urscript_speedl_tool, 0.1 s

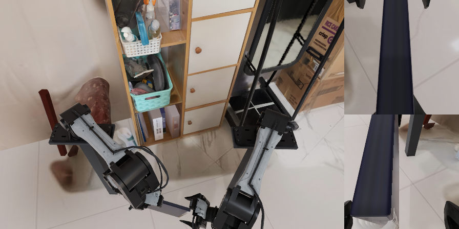R 56 1024 284, -89 36 26, 25 -9 96, 88. L -74 991 306, 58 81 -6, -24 10 -97, 12. Camera 1206, 0 80 61, 100 0 0

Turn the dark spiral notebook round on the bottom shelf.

speedl(in_tool([0.012, -0.008, -0.002, -0.01, 0.01, 0.05]), a=5) # right
rq_move(23) # right
speedl(in_tool([0.000, 0.000, 0.000, 0.00, 0.00, 0.00]), a=5) # left
rq_move(255) # left
